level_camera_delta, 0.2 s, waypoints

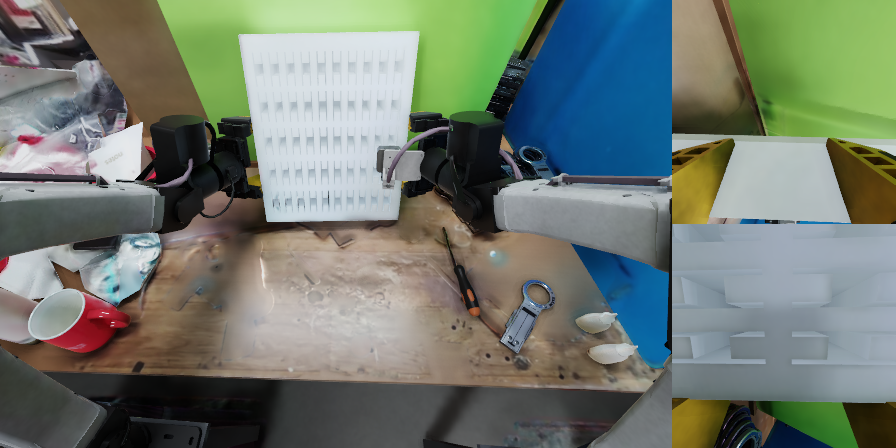R 137 424 453, -34 40 85, 0 -90 43, 93. L -165 426 448, 37 42 83, -1 -89 45, 93. Camera 565, -1 84 55, 100 1 0

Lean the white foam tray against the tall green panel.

R495505495498499500501 L500503501500501502501
